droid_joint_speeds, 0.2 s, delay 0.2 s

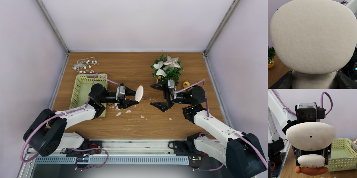R joints 20 62 23 53 -66 14, 195 -70 273, 6 99 10, 100 -6 -2, 88. L joints -33 78 28 57 60 -6, 196 7 238, -5 -100 6, -100 5 1, 43. Camera -112 19 849, 51 0 -86, 0 -100 0

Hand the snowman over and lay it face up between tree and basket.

[0.29, 0.09, 0.19, -0.21, 0.28, -0.12, 0.00, 0.00, 0.00, 0.00, 0.00, 0.00, 0.00, 0.64]
